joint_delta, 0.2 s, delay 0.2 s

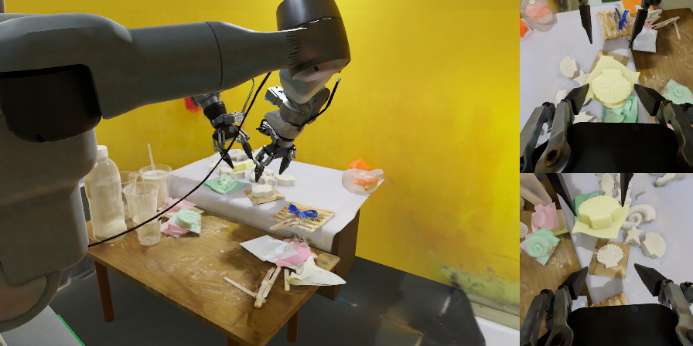R joints 34 70 -86 62 61 -29 -49, 610 5 118, 6 41 -91, 99 -13 0, 85. L joints -23 -53 70 -58 -46 8 66, 608 107 133, 1 -63 -78, -100 -1 0, 79. Camera -167 -687 540, 68 63 -37, 68 -73 1

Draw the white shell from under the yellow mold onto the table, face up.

R502514486492514504510499 L513519489510485466510459
